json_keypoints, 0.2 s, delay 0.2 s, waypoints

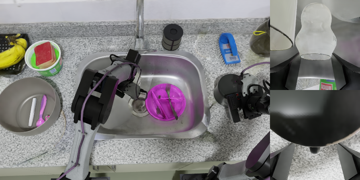R 259 -381 197, 41 14 -90, 29 -96 -2, 86. L 457 140 108, 22 30 -93, -86 51 -4, 61. Camera -4 37 1024, 41 -1 -91, -3 -100 0
{"right": {"points": [209.9, -397.6, 305.4, 243.8, -330.3, 198.0, 274.3, -431.8, 196.3]}, "left": {"points": [430.3, 103.4, 219.4, 422.0, 160.6, 106.6, 491.8, 119.1, 109.8]}}

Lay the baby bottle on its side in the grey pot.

{"right": {"points": [207.0, -396.9, 344.1, 243.6, -330.3, 237.1, 274.6, -431.8, 237.2]}, "left": {"points": [429.6, 105.9, 223.8, 437.8, 152.1, 111.6, 472.2, 131.7, 112.8]}}
